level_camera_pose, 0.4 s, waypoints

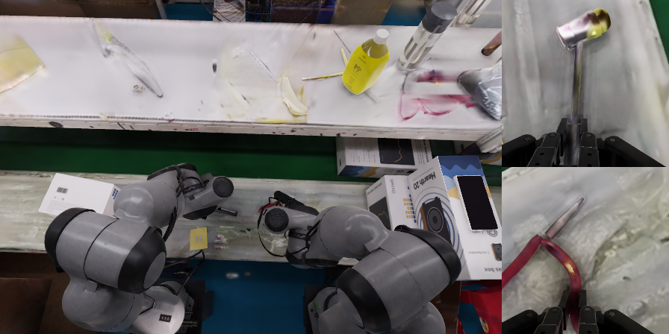R 118 1175 238, 13 97 19, 86 -1 -51, 14. L -193 1180 300, -31 95 8, 25 0 97, 17. Camera 1204, 0 93 37, 100 0 0
R529794309513597519586499449014 L452795325469595508525500597017

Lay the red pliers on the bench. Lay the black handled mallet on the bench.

R530797311511598517584500446000 L451797323470595508524500597000
